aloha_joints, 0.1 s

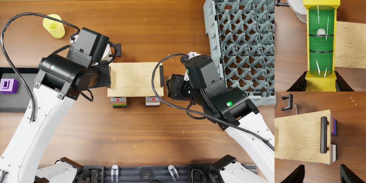R joints 29 68 62 -47 -3 34, 272 -87 226, 49 34 -80, 1 -92 -38, 44. L joints -24 82 90 -77 -8 -29, 286 143 271, 38 -3 -92, 8 -99 7, 29. Camera 33 24 898, 30 0 -95, -1 -100 -1
[-0.419, 1.430, 1.568, -1.336, -0.148, -0.511, 0.31, 0.498, 1.189, 1.091, -0.822, -0.046, 0.600, 0.47]

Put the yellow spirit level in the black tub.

[-0.180, 1.377, 1.636, -1.441, -0.084, -0.230, 0.20, 0.498, 1.189, 1.091, -0.822, -0.046, 0.600, 0.48]
